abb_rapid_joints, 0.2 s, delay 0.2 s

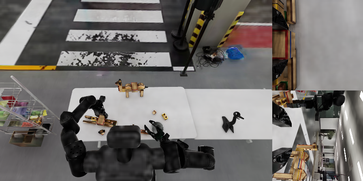R joints -3 -66 69 -95 -27 -56 -18, 315 -171 247, 77 64 -1, 64 -77 1, 47. L joints -62 33 -70 -59 100 72 34, 457 247 85, 0 -1 -100, -24 -97 1, 63. Camera -94 -38 1429, 53 -4 -85, -4 -100 2
T_ROB_R: MoveAbsJ [-2.8,-65.8,69.5,-95.3,-27.2,-56.0,-18.3], vmax, fine, tool0;
T_ROB_R: g_MoveTo 47.3;
T_ROB_L: MoveAbsJ [-61.9,33.4,-70.0,-59.3,100.0,71.8,33.6], vmax, fine, tool0;
T_ROB_L: g_MoveTo 63.4;

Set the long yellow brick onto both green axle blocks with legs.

T_ROB_R: g_MoveTo 48.0;
T_ROB_L: MoveAbsJ [-63.2,33.6,-73.8,-59.1,101.4,69.8,32.6], vmax, fine, tool0;
T_ROB_L: g_MoveTo 48.4;
